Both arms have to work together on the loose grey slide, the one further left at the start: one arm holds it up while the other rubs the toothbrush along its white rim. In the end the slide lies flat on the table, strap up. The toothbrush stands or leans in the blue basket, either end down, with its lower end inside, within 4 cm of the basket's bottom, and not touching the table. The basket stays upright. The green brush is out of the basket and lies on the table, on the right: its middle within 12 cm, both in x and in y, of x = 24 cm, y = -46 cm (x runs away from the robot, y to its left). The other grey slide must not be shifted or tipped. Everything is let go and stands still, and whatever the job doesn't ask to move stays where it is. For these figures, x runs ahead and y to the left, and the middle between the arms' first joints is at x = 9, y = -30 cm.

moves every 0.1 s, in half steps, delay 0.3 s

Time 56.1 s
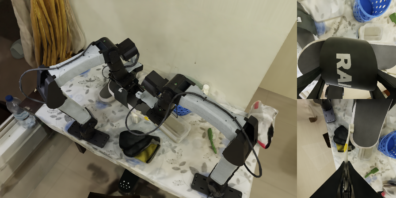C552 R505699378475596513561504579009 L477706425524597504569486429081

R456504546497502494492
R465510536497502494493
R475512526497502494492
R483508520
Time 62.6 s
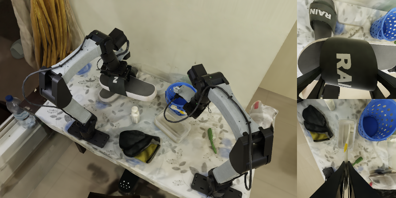C552 R544710395484598514567500574009 L466705442521597512592484465080

R531494586503500503492 L461494546503464500490
R527500567 L471494539503470500490
R517516563494500497492 L467494540504468501490
R511526566489502492492 L460496542504464501490
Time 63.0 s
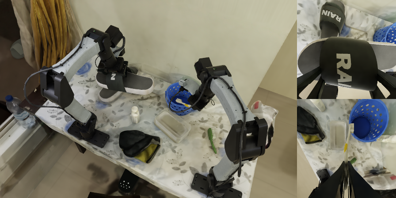C552 R549709406485598516569498572009 L462705446519597515596484478080

R512532571486504489492 L456496546504464501490
R501552559480504481492 L447498549504460501490
R488564544474504475493 L443500550504456501490
R486554529477504478492 L451498542504462501490
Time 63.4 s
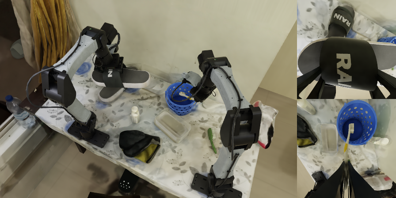C552 R552712417489598514570498571009 L456705452517597518599484494080

R478562526477502481492 L443500542504460501490
R481566520477502481492 L433504544504456501490
R483568523480502483492 L419508547504448501490
R485574519481500485493 L414514545504446501490
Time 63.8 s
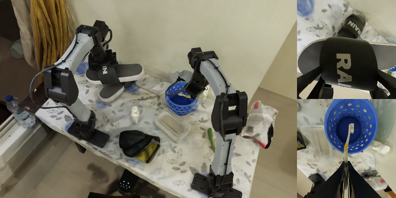C552 R549721423500600504570497571009 L449706457513597521598485512080

R492554506484502490492 L438512532503460503490
R496538507489502492492 L437518525501462504490
R496532507491502494492 L430526521501458504490
R494526506491500494492 L439526517500464503490
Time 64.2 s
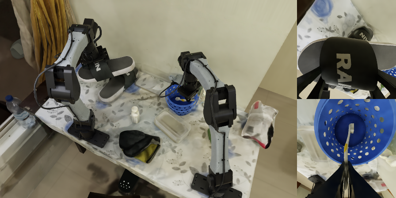C552 R546731426507600495570499571009 L436707464508596525592483536080

R496524499490500496492 L428532517499460504490
R497518500493500499492 L425534517500460503490
R500512497493500499492 L434532514500464503490
R500512497493500499492 L427536513501462504490
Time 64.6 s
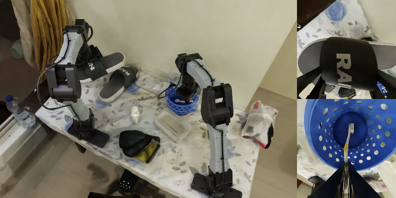C552 R546734427509599494570498571009 L427711466503596527583483553080

R500512497493500499492 L427538515504462504490
R500512497494500500492 L430538515504464504490
R500510497494500500519 L430550515504464504490
R500506497497500500518 L435560518506468506490
